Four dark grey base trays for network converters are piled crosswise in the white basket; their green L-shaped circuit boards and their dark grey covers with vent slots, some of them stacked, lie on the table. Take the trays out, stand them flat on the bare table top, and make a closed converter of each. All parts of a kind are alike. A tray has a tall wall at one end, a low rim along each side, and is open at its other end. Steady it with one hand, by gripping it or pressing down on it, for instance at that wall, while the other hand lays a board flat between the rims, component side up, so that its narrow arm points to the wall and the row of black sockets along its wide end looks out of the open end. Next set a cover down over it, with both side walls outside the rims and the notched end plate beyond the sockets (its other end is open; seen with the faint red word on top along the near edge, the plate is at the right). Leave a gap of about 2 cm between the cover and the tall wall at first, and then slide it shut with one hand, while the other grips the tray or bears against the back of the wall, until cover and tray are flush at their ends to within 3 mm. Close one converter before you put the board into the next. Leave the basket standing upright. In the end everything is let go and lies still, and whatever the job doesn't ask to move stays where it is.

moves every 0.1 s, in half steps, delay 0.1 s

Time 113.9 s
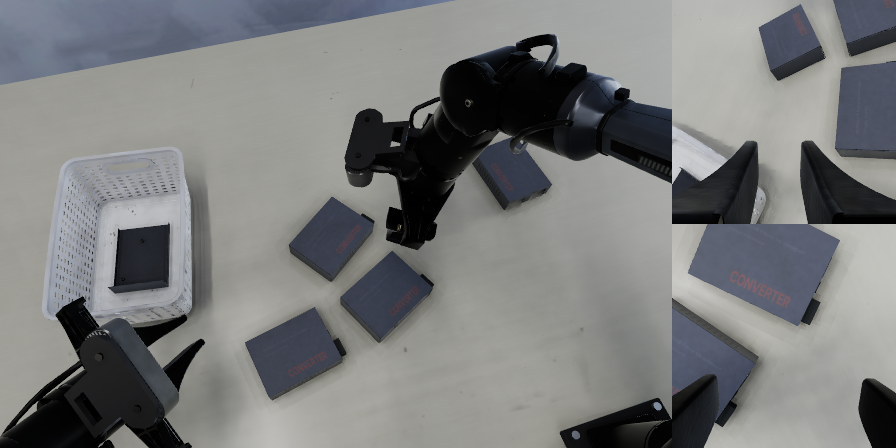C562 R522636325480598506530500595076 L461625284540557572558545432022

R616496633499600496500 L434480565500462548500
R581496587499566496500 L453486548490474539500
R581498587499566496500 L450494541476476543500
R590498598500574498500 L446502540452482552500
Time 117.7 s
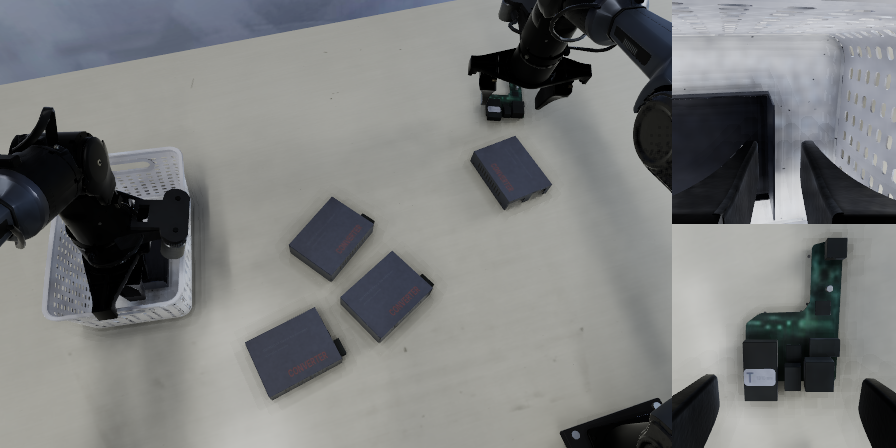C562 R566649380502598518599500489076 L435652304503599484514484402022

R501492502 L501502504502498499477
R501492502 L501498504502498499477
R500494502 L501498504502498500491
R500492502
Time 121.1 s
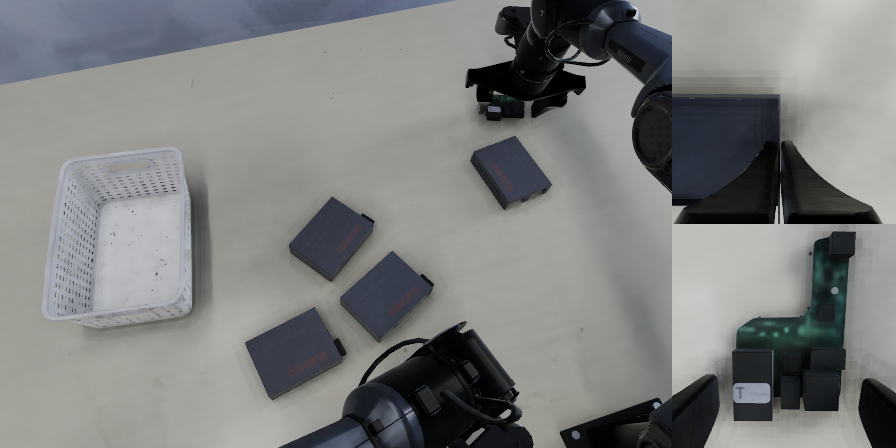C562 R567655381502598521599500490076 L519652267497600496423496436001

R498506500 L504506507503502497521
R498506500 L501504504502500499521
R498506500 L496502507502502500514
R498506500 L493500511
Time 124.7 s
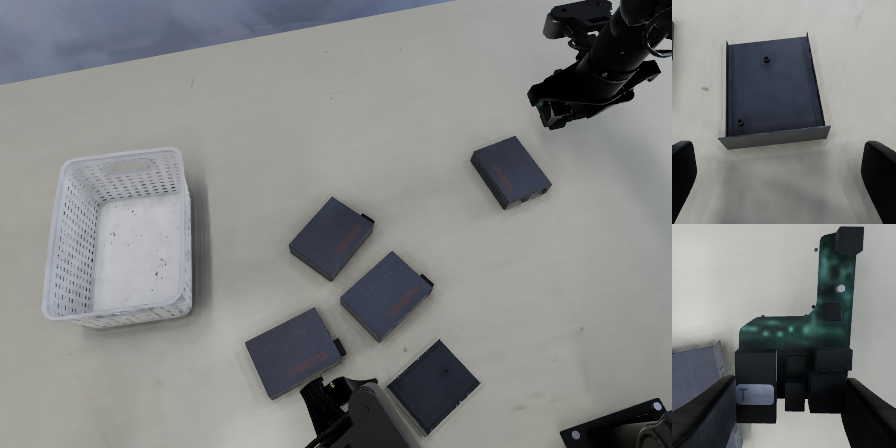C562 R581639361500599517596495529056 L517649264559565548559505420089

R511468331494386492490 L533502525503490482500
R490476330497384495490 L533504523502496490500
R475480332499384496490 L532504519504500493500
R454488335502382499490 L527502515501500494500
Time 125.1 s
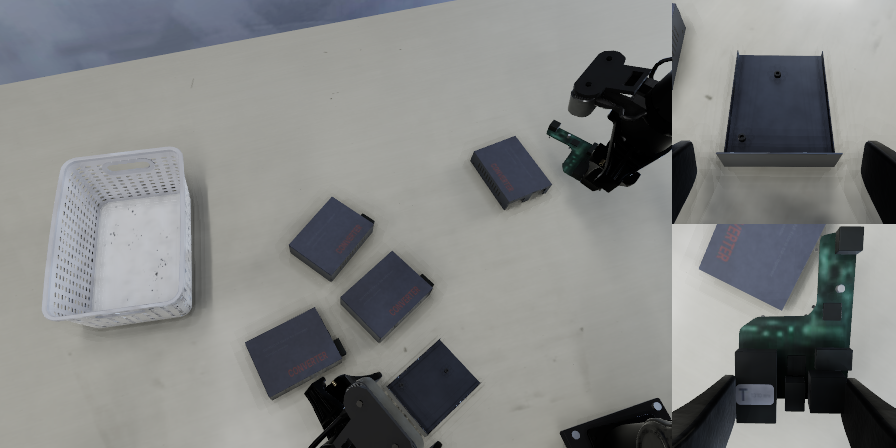C562 R583633334493599512559494580056 L520651267560560552565501424089

R439496338501382502490 L521500514
R421504343501382504490 L510502509500500498500
R409510348500382506490 L501506504502500500500
R393518361496390509490 L500506502
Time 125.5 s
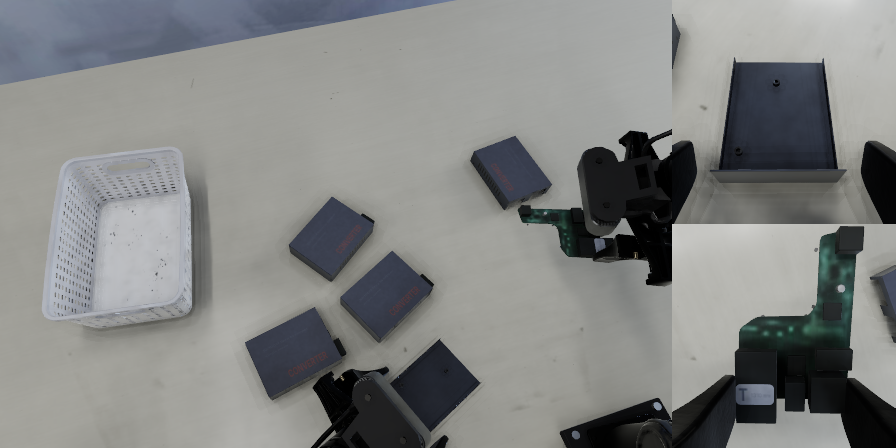C562 R574631309486599509498491600056 L522652268561560552565501424089

R383522369493398511490
R372530395486420507490
R367536416483438502490
R389556434481464495490
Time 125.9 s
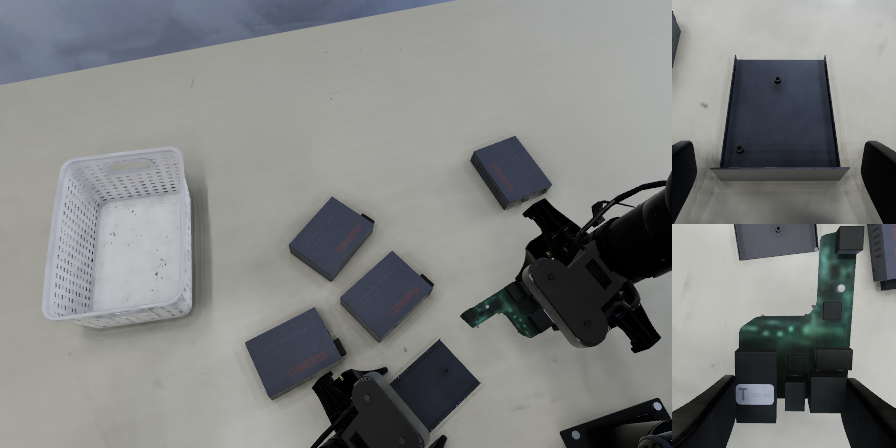C562 R555634291480598496445492583056 L522653269561560552565501424089

R415574447484484492490
R452570469489496493490
R482562481495500497490
R501540488
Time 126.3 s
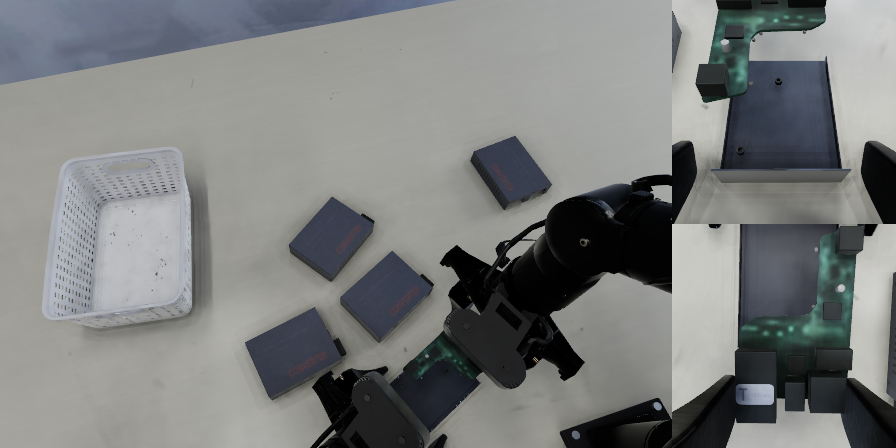C562 R541644284484598487435499576056 L522653269561559553565501424089

R505524487494502499490
R505512489
R507510489
R507508489
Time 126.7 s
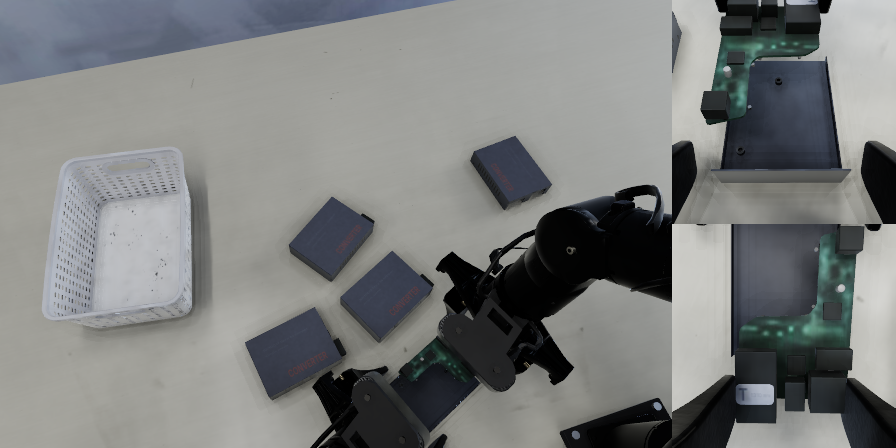C562 R541647284484598487436500577056 L522653269561559553565501424089

R507508489
R507506489
R507506489
R507508489
R507508489
R507506489
R507506489
R507506489
R507506489
R507506489
R506506491
R506504493
R503504497
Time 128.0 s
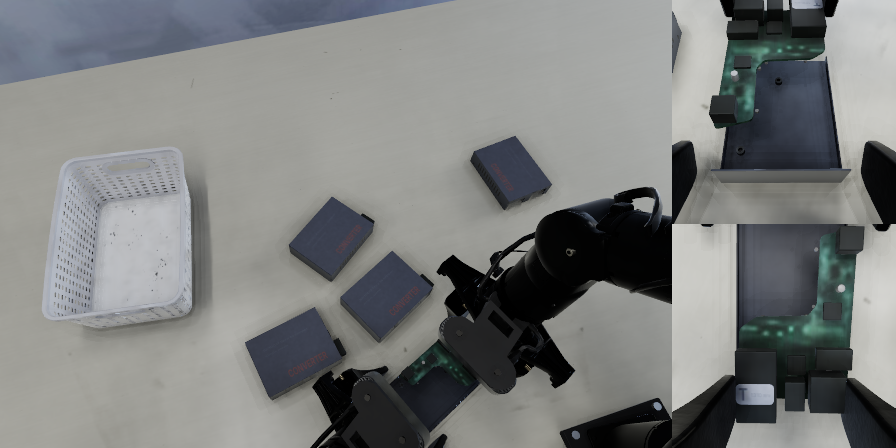C562 R541647283484598485436501577056 L522653269561559553565501424089

R503502497
hold
R501504496 L500498500500500500469
R501508496500502498490 L500498500500500500469
R497516495 L500500500500500500482
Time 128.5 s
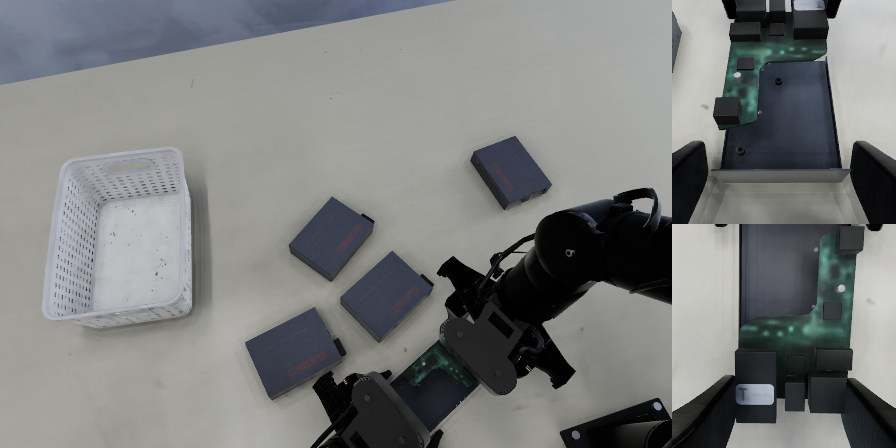C562 R541648282484598485436501576056 L522653269561559553565501424073

R496522493 L500500498498500500491
R493526494 L500500498498500500491
R493526494500500500490 L500500498500500500491
R493522494
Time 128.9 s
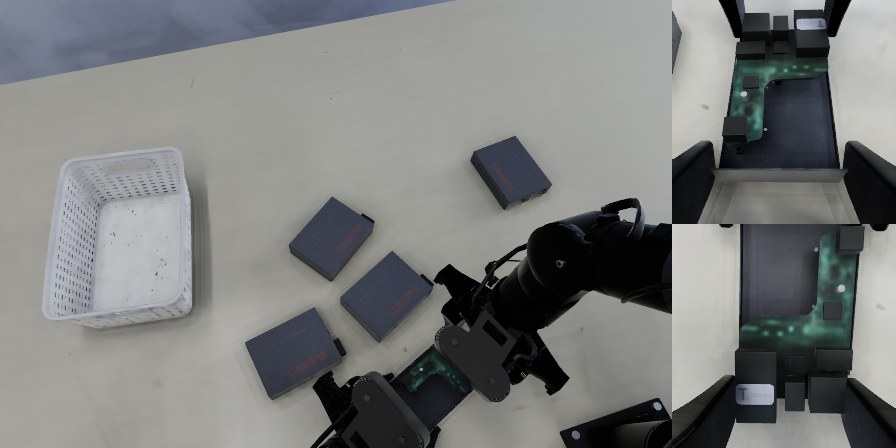C562 R541651281485598485436502577056 L522653269561559553565501424069

R493520494
R495516495
R497514497
R499508498
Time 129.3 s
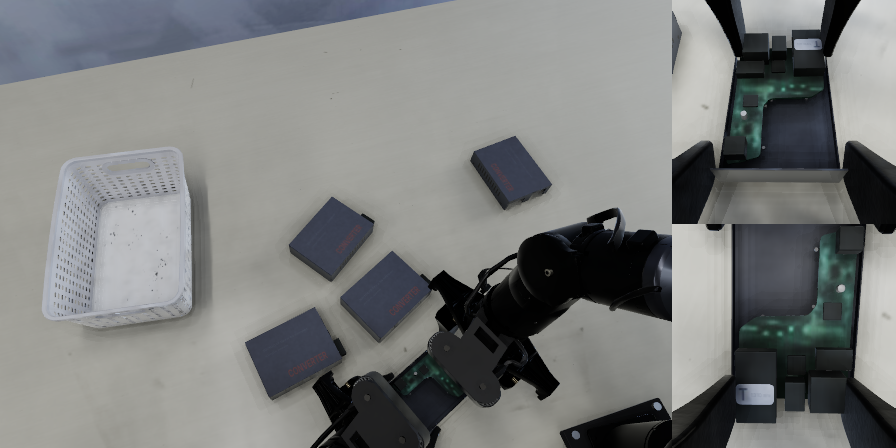C562 R540654281485598485436501577056 L522653269561559553565501424069

R501504496500502500490
hold
hold
hold
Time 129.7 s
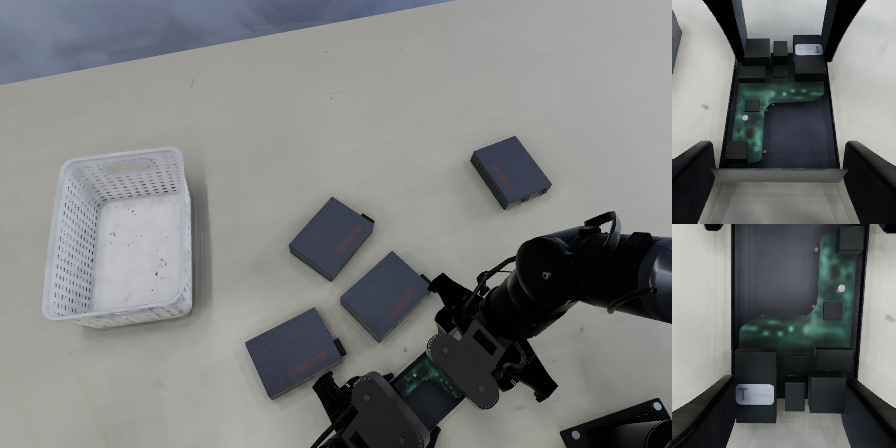C562 R540655280485598485436502577056 L522653269561559553565501424069

hold
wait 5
R500498500500500500515
R500498500500500500515
R497488503501498502510 L500500500500500500516
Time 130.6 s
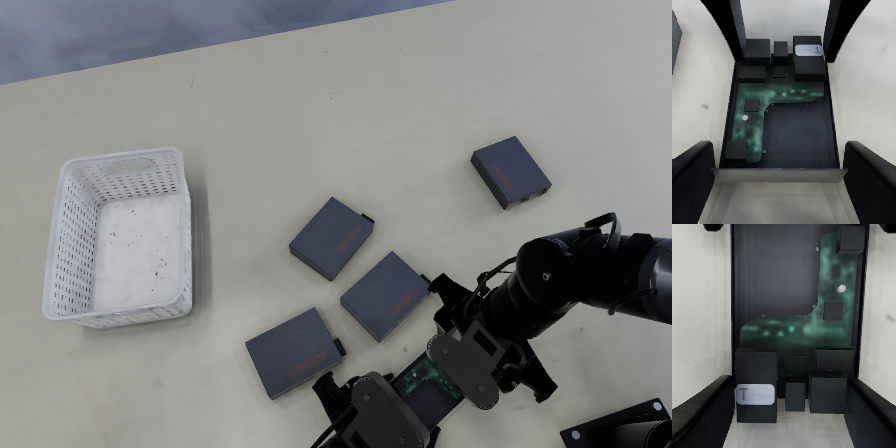C562 R540655280485598486437501577064 L522653269561559553565501424069

R494478509503494503500 L500498500500500500516
R502458523505502503523 L498500500498500500511
R509442535503512503523 L497502497498498500500
R530434574504544499512 L491504487499500498500
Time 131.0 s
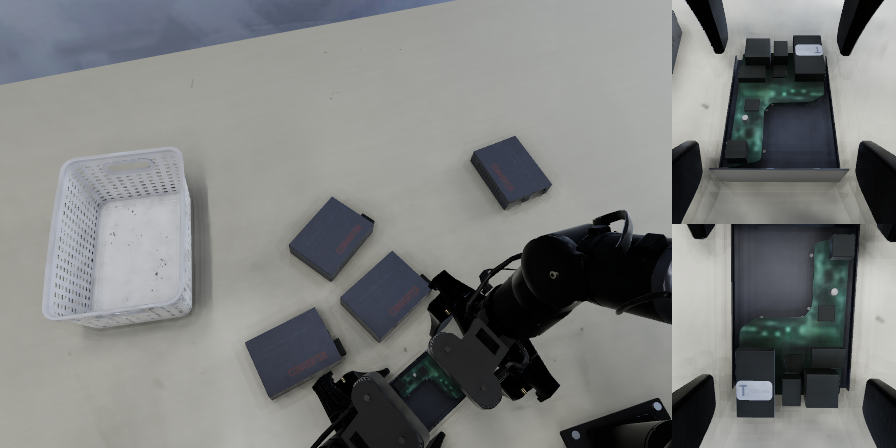C562 R539652281483598487438499578086 L522653269561559553565501424083

R549434606503572497500 L485506478
R565450632499602489500 L481506477499502496500
R575464643495618486500 L481506479
R578476646493628488500 L487502486
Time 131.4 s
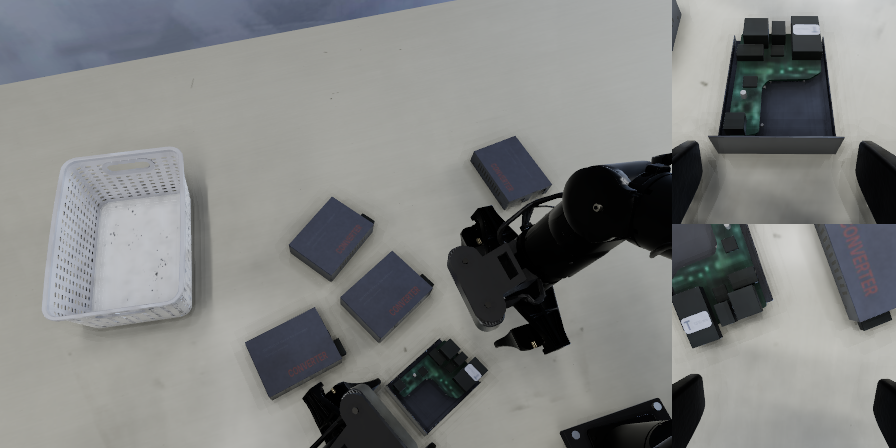C562 R545643297481598496476499597092 L519654266561560552565501424083

R579480649493632488500 L492498490501502496500
R579482649496634491500 L500496494501502496460
R579484649498634493500 L501496496501502496460
R577496648501626496500 L506496501500502498470
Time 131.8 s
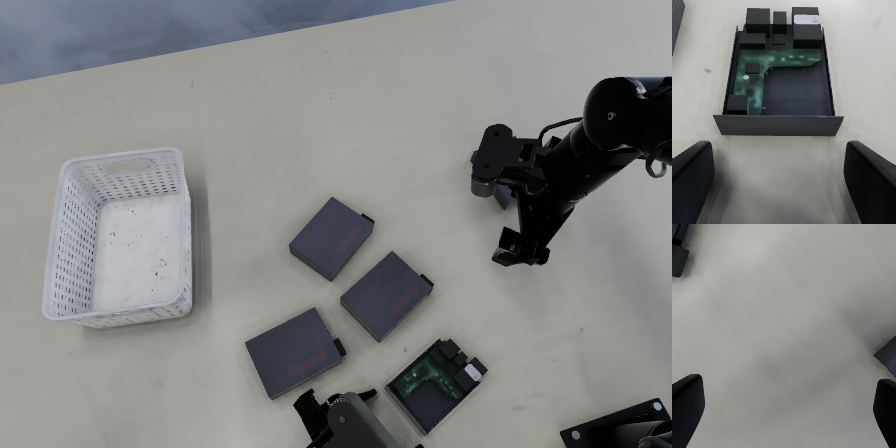C562 R555640322486599505548502588092 L517654264562558553565500424060

R572506645505614497500 L509498506499500498490
R558524610505580497500 L510498509
R545536576505550497500 L514498508500502500500
R529534539503522497500 L512500509
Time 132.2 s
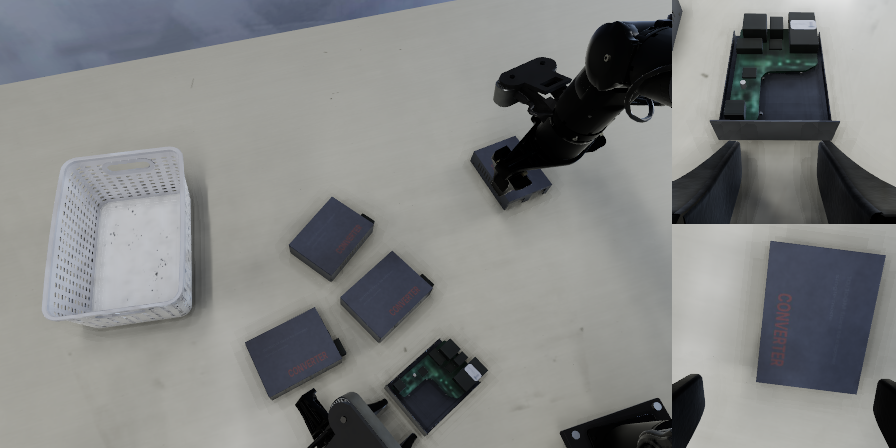C562 R564643341493599511589502546092 L518654265563557552564500423040

R520526518501510496500 L509502506
R508512510502502499500 L501504504
R500506508502500500500 L497506503501500502500
R500502508 L497506503
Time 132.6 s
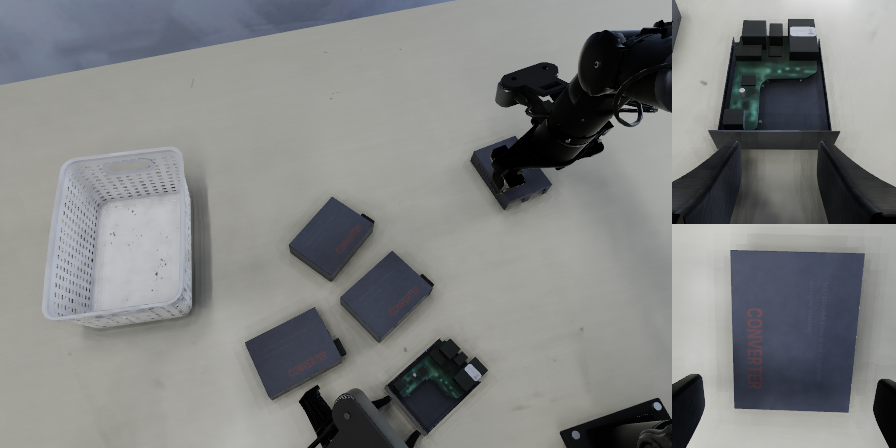C562 R565647344494599511592501540092 L519654265563557552564499423040

R502502507 L498504501
R502502507
R502502507
R502500507 L497502503
R502500507 L497502503
R502500507
R502500507
R502500507
R502498507
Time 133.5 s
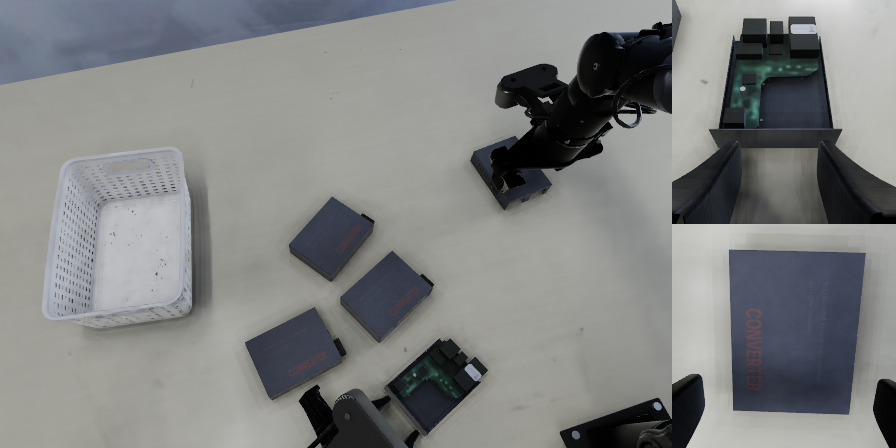C562 R565648344494599510592501540092 L518654265563557553564500423040

R502498507
R502496507
R501496504
R501502504
R501508504
R503522505
R503532503500502498500
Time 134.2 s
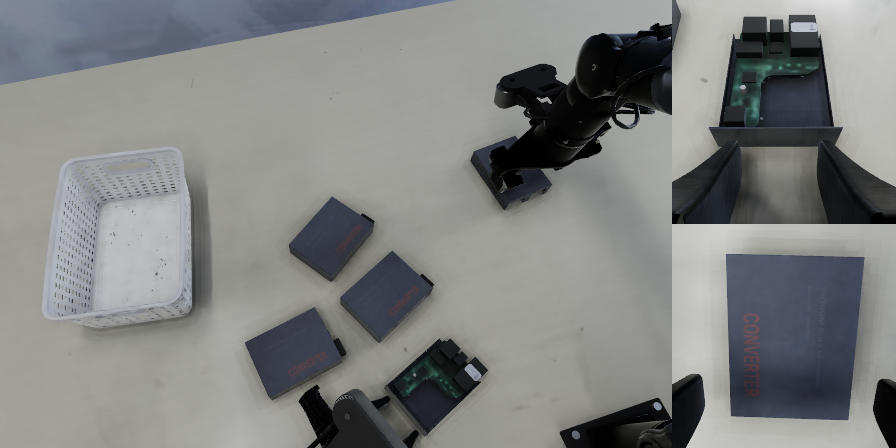C562 R565648345494599511592501540092 L518654265563558553564501423040

R502536499500500498500
R503534497
R501524496
R501516496
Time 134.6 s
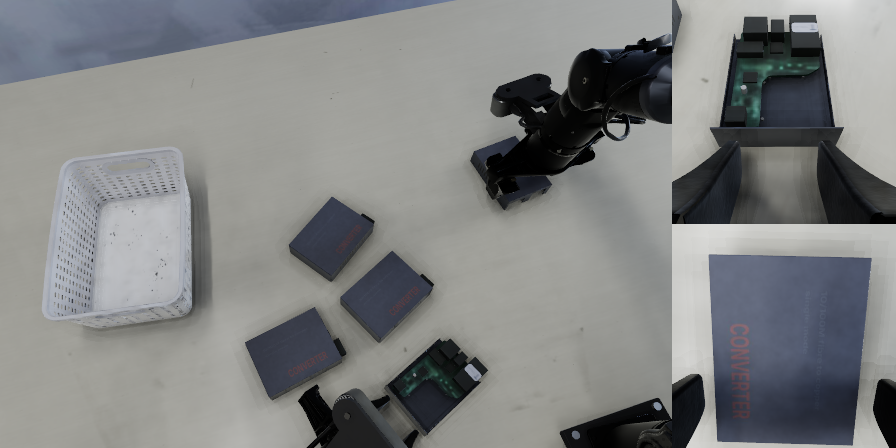C562 R566653345494599512592500540092 L518654265563558553564501423040

R499508496498498500469
R500506494498498500469
R500504494498498500483
R500504494498498500489
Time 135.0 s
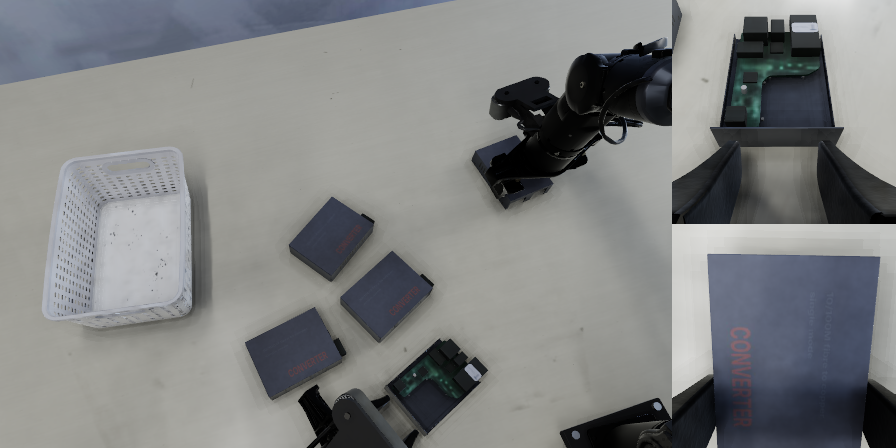C562 R566654345494599512592500540073 L518654265563558553564501423040

R497480495502496500489
R495456497504496501489
R485440461504476499490
R473430427503458497490
R458438390510422494490
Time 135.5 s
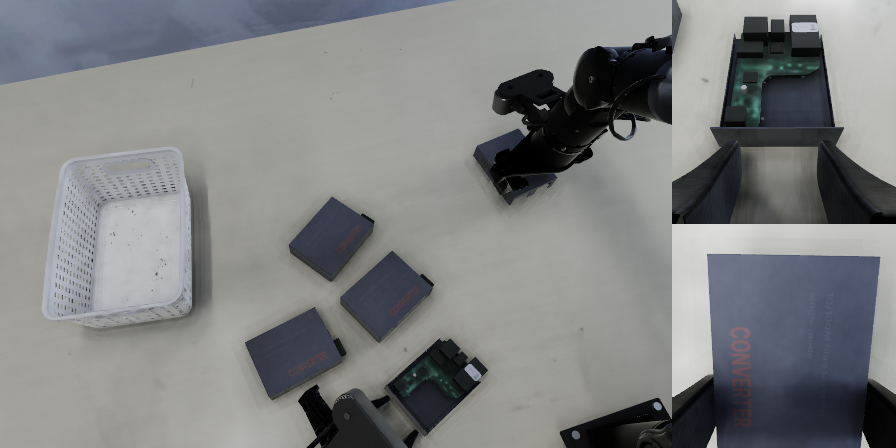C562 R565649344494599515589499545073 L518654265563558553564501423040

R443452368515394491490
R439464354521376489490
R436470355525370490490
R436474357529368491490
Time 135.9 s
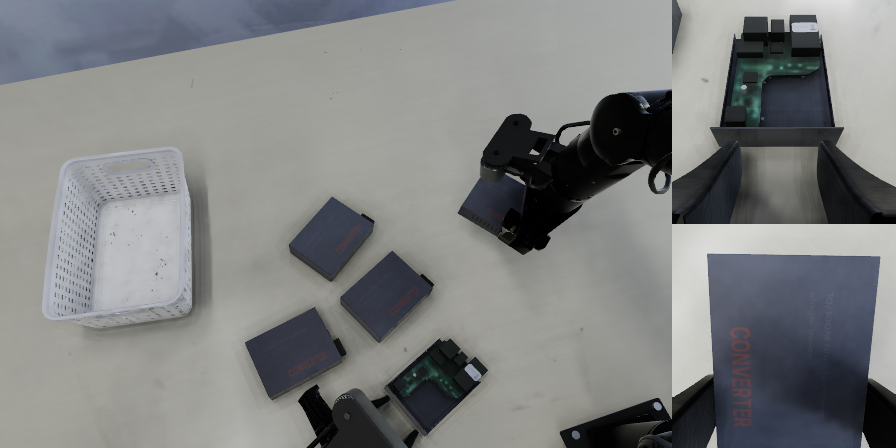C562 R558642321489598516550491586073 L518654265563558553564501423040

R436478357529368493490
R437488354526368494490
R440496348522370495490
R445512370516394500490
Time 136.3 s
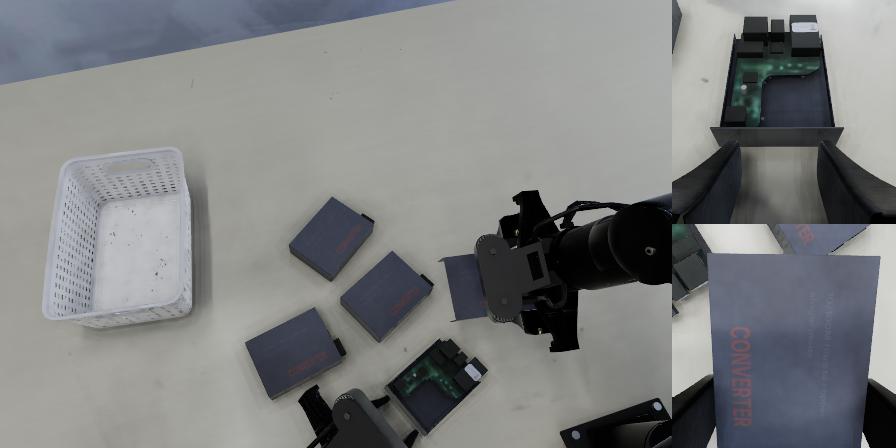C562 R548639297479596518478477595073 L518654265563558553564501423040

R451524392512418503490
R468538434504454501490
R477542467500480500490
R486530490
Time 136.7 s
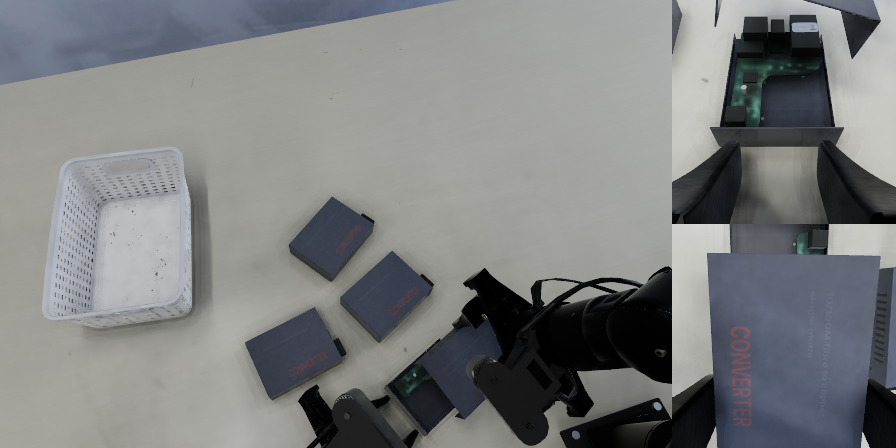C562 R542643281472595512439473574073 L518654265563558553564501423040

R493518496
R499512496
R499506496496502499490
R499506496
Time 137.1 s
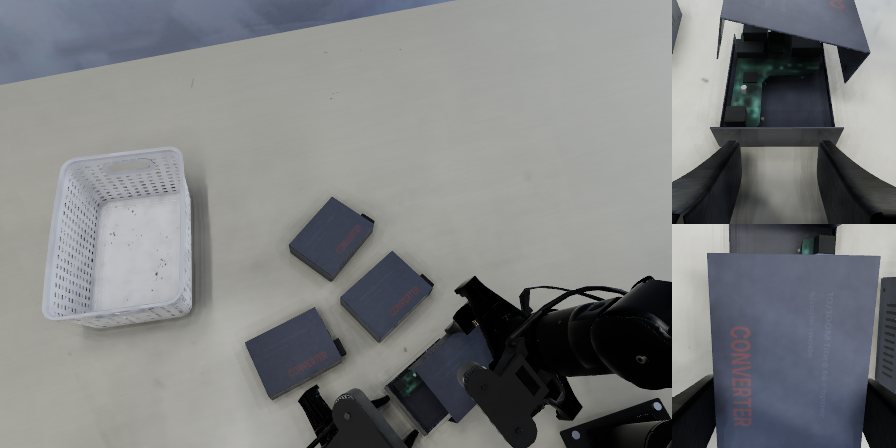C562 R541646281472595512439473574073 L518654265563558553564501423040

R499504496
hold
hold
hold
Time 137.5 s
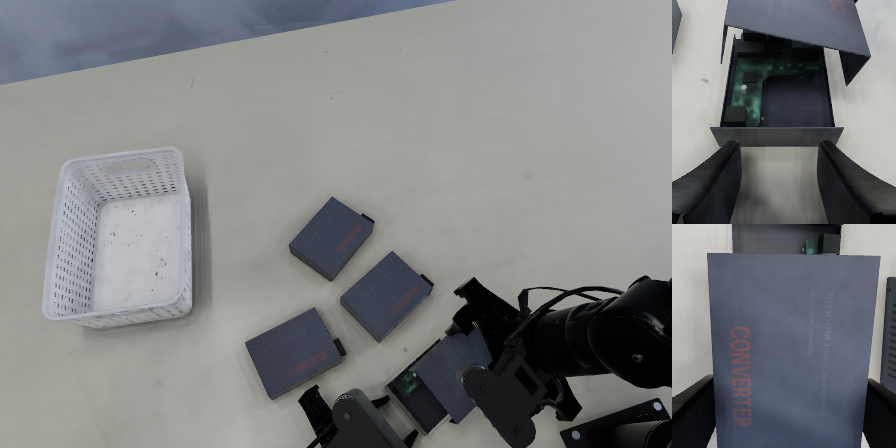C562 R541647280473596511438474575073 L518654265563558553564501423040

hold
R497502497
R496506499
R494514499
R492520498
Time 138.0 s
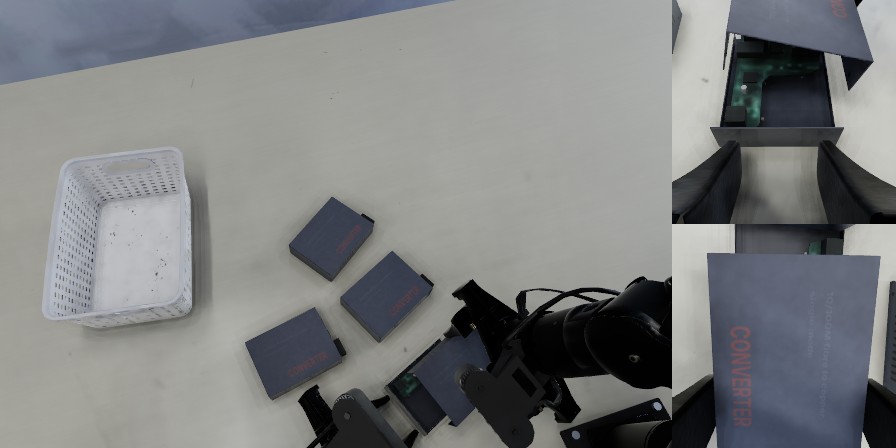C562 R540647280473596510438475575073 L518654265563558553564501423040

R494524499500500500490
R499526498
R497520505499500498490
R493512513
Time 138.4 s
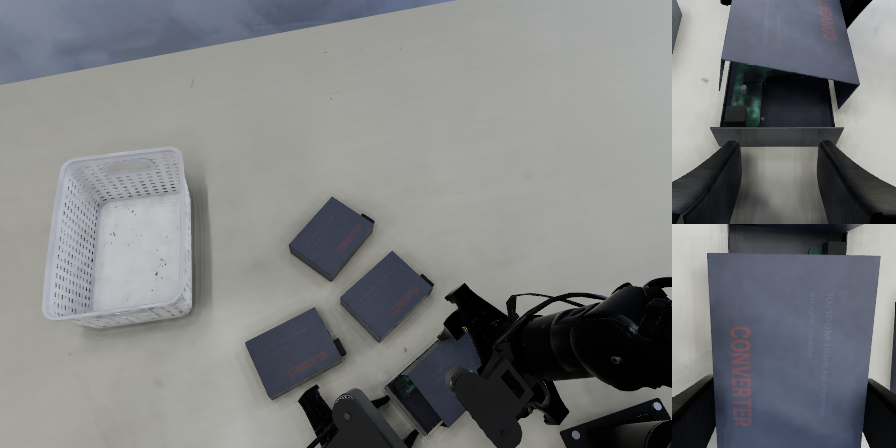C562 R539651280473596510439475575073 L518654265563558553564501423040

R495508511495498495490
R495504511495496495490
R496502509491498494490
R498502508490500491490
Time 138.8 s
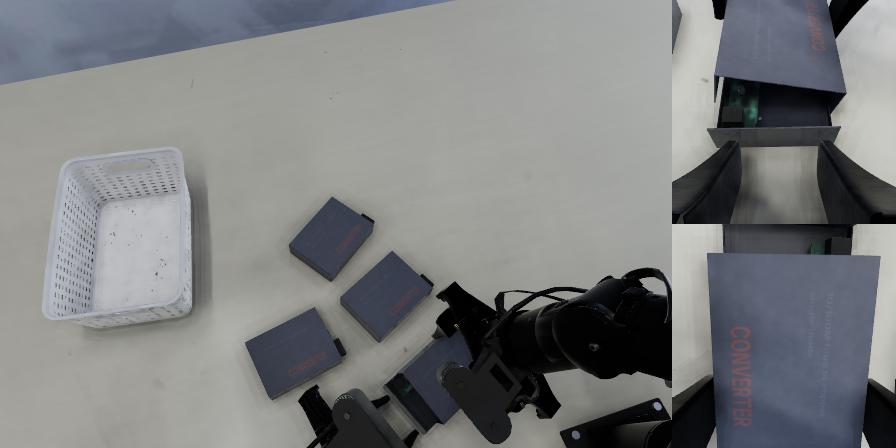C562 R538653281476597507437479575073 L518654265563558553564501423040

R499502506488502491490
R499502506487502488490
R500504506487502488490
R505504505485500486490
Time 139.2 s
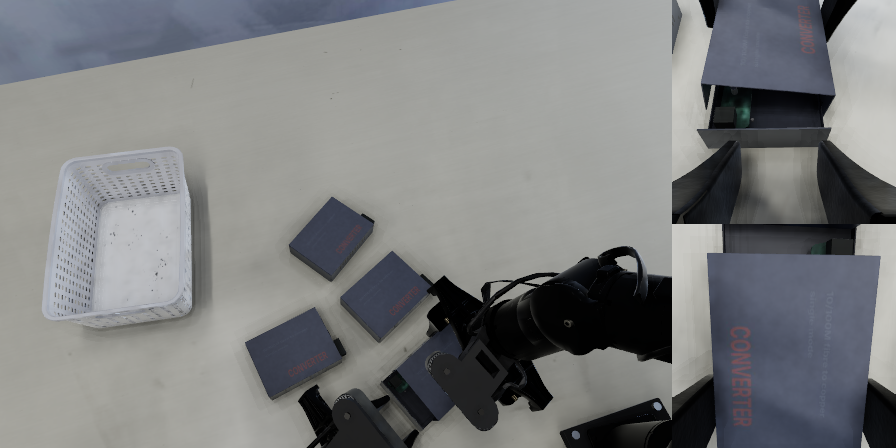C562 R537653282480598501437486576073 L518654265563558553564501423040

R505504503485500486490
R505504503485500486490
R507504504488500489490
R507502504492500492490
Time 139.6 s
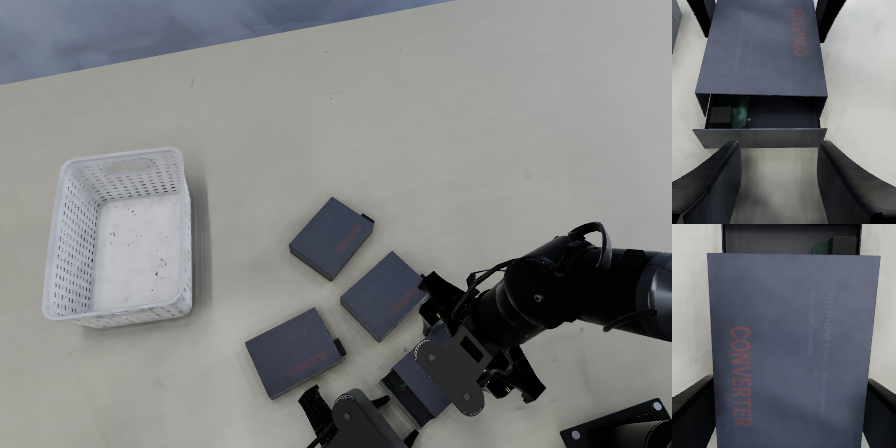C562 R537654282486599493437497577073 L518654265563558553564501423040

R509500498495500495490
R508500494
R508500494
R508500494
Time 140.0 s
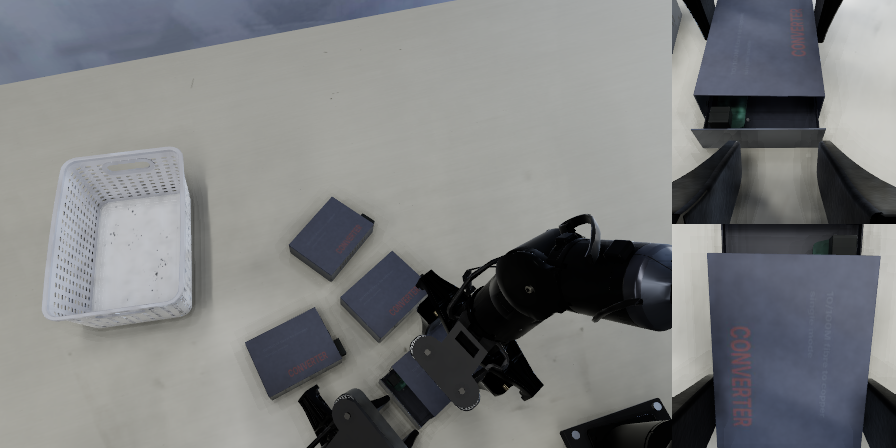C562 R537654282488599491437499578073 L518654265563558553564501423040

R510500494
R510500494
R507500496
R508500494
R507500496
R507500496
R507500496
R508500494
R508500494
R507500496
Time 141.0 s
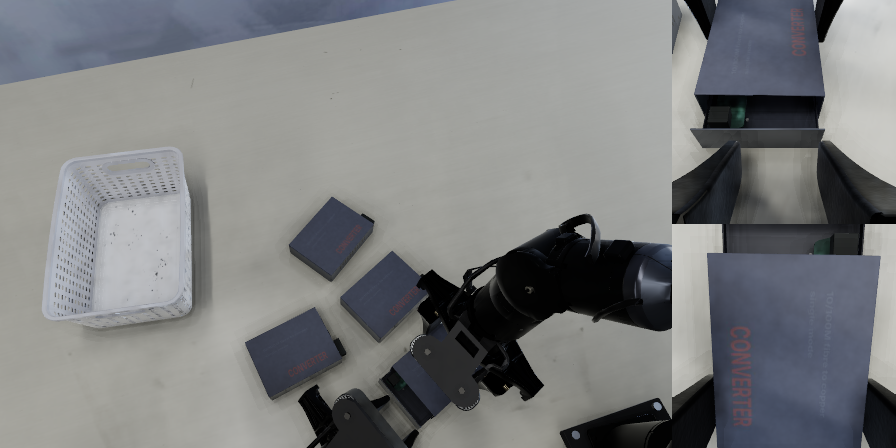C562 R537654282488599491438500578073 L518654265563558553564501423040

R507500496
R505500495
R508500494497500497490 L498504501498500501500
R510500492495498497490 L495506503495498503500
R504498499496498499490 L501502513498498500500
R494496507497498503490 L508496518501500496500
R487496509 L512496516499500496500
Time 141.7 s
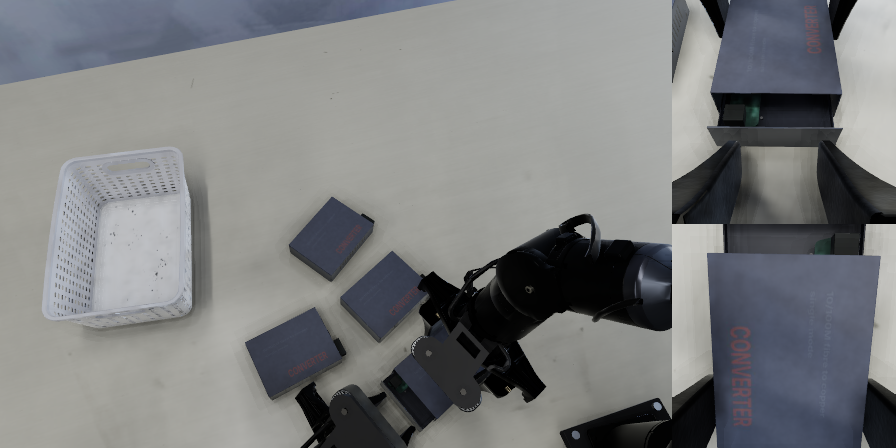C562 R537654281489599490437501578073 L517655267562558553565501424040

R482496508501498504490 L516498510499500498500
R481498501499502506490 L515498506
R480498497499504506490 L512500503
R479498495 L509498504
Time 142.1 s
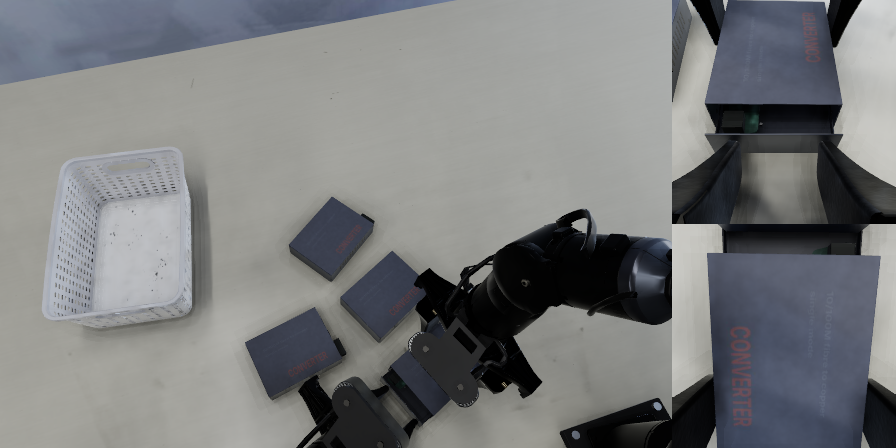C562 R536654282488599489437501578073 L518655268562558553565500424040

R479498495 L511496505501500496500
R481498495499502504490 L511496505
R483498496 L511496505
R482498497 L512496503
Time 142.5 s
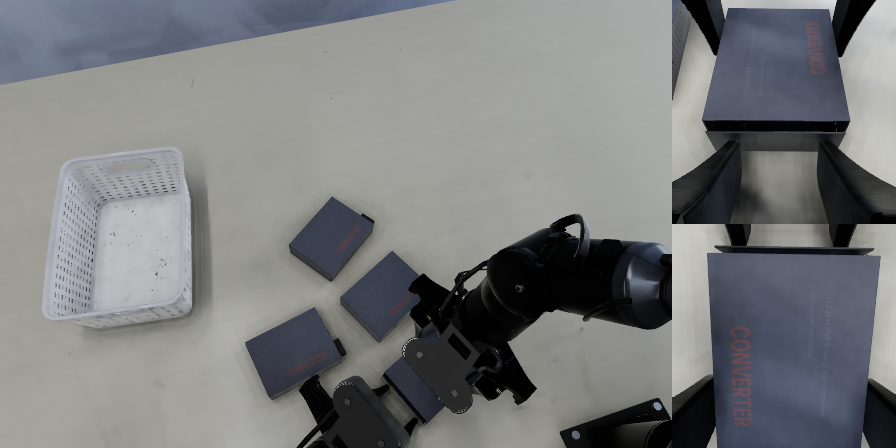C562 R534654280487598488437501578073 L518655269562558553565500424040

R482498497 L511494505
R484498498 L511494505
R486498498 L513492505
R486498498 L513490505
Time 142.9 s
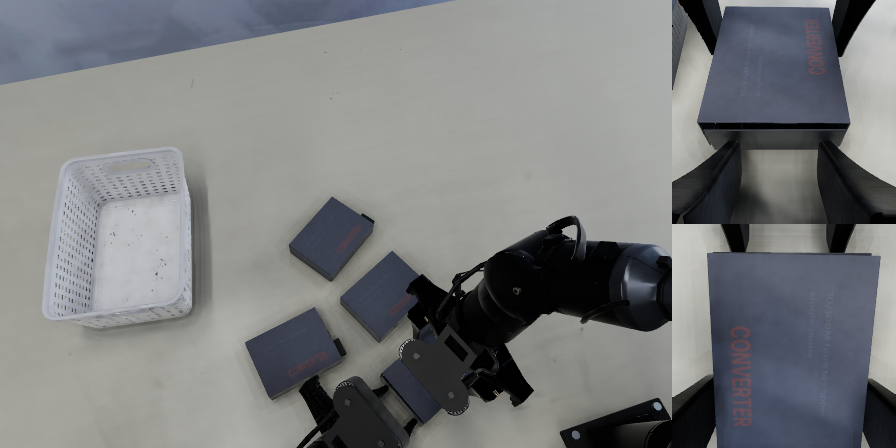C562 R534654280487598488437501578073 L518656268562558553565501424040

R486498498 L513490505
R486498498499500504514 L508486502501500496500
R486498498499500504514 L504484499
R489492501501500504510 L501478494
